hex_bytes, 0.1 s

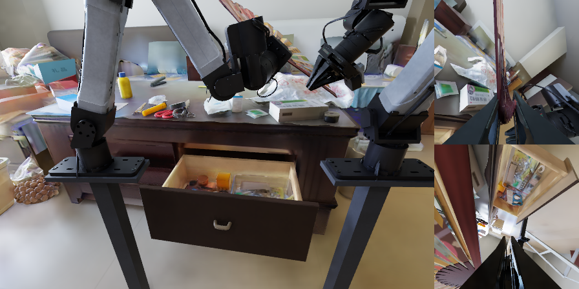R 249 129 586, -59 78 21, 12 34 -93, 10. L 149 55 615, 42 -12 90, 54 -76 -36, 21. Camera 801, -1 45 89, 100 3 0

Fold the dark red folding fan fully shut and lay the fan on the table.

8207B18027FE8087F3E768058007FE7FB8027F9E72
